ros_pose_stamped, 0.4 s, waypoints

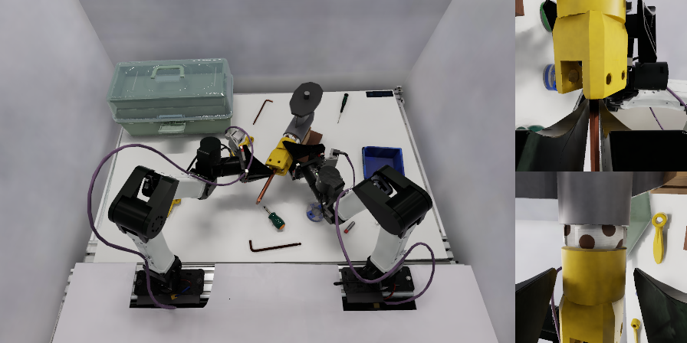R 367 -55 150, 93 37 0, 1 -3 -100, 81. L 291 5 151, 23 -96 -17, -11 -19 98, 10. Camera -167 25 946, 50 2 -87, -1 -100 -2
right_pose: {position: {x: 0.3671, y: -0.0553, z: 0.1503}, orientation: {x: -0.591, y: 0.387, z: -0.407, w: 0.579}}
right_gripper: {position: 0.0810}
left_pose: {position: {x: 0.2906, y: 0.0047, z: 0.1511}, orientation: {x: 0.763, y: 0.031, z: 0.122, w: 0.634}}
left_gripper: {position: 0.0098}

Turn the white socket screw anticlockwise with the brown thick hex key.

right_pose: {position: {x: 0.3718, y: -0.0506, z: 0.1651}, orientation: {x: -0.604, y: 0.375, z: -0.418, w: 0.565}}
right_gripper: {position: 0.0811}
left_pose: {position: {x: 0.2897, y: 0.0034, z: 0.1506}, orientation: {x: 0.763, y: 0.023, z: 0.127, w: 0.633}}
left_gripper: {position: 0.0000}
